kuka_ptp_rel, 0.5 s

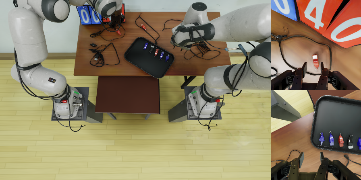R joints 0 -19 32 -164 18 146 -140, 313 -294 150, 1 1 -100, 42 91 1, 49. L joints -19 34 -12 -109 20 143 -81, 553 143 69, 8 6 -100, 57 -82 0, 41. Camera -275 14 1048, 30 -1 -95, -1 -100 1

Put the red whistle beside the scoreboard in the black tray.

R: GRIP(48.1)
L: PTP_REL {A1 -0.04, A2 0.03, A3 -0.09, A4 0.05, A5 0.28, A6 -0.05, A7 -0.23}
L: GRIP(40.4)
